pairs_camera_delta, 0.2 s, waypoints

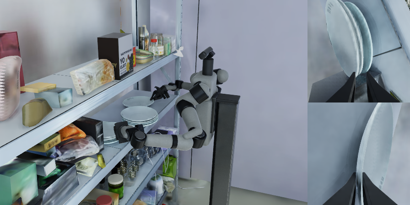R -14 -19 2230, -74 64 -23, -49 -74 -46, 9. L -185 167 1564, -43 27 86, 25 95 -18, 15. Camera 779, 0 -94 -34

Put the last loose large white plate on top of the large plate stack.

R: position x=-2 y=-25 z=-13 rotation rx=-1.0 ry=-2.0 rz=+3.7 grip=-9 | L: position x=+0 y=+0 z=+0 rotation rx=+0.0 ry=-0.1 rz=+0.0 grip=-1
